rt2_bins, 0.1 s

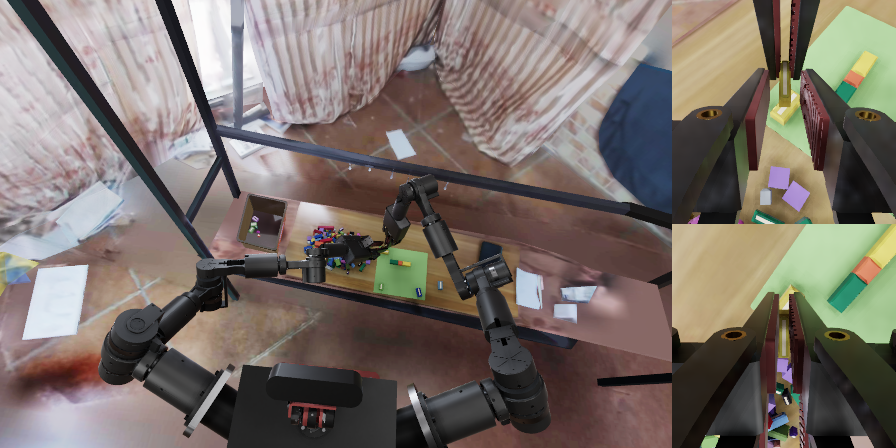R 562 -186 71, 0 1 -100, -84 -55 -1, 6. L 544 -159 74, 41 -63 -66, -84 -54 -1, 20. Camera -89 -27 1435, 46 3 -89, 10 -99 2

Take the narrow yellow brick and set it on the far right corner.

0 130 124 128 128 128 129 247 125 132 132 128 128 128 190
